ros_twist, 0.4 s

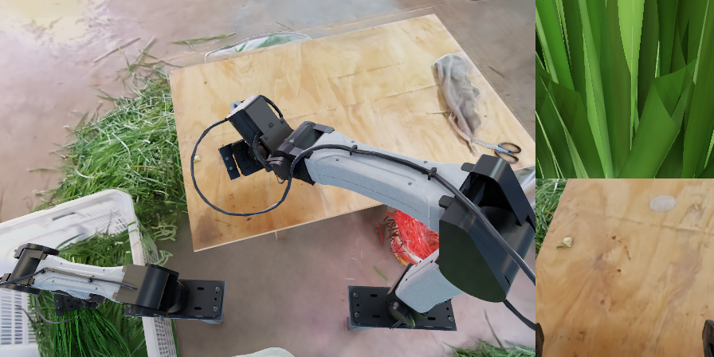R 291 84 643, 54 39 -75, 52 -85 -7, 98. L 15 678 145, -15 67 -72, 41 -62 -67, 92. Camera -87 3 1220, 47 6 -88, 4 -100 -4

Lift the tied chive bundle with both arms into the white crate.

right_twist: {linear: {x: -0.001, y: -0.003, z: -0.001}, angular: {x: -0.01, y: 0.00, z: 0.00}}
right_gripper: {position: 0.097}
left_twist: {linear: {x: -0.001, y: 0.000, z: 0.000}, angular: {x: 0.00, y: 0.00, z: 0.00}}
left_gripper: {position: 0.064}
